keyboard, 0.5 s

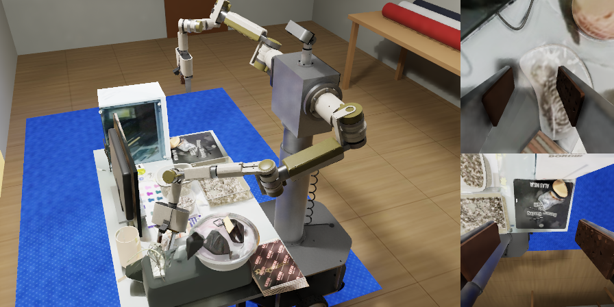R -215 899 1894, 0 100 3, -34 -3 94, 84. L -265 1284 1213, -21 87 -46, -91 0 41, 46. Camera 1308, 0 56 83, 100 0 0

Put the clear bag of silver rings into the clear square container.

L> d7 f2 s23 i1
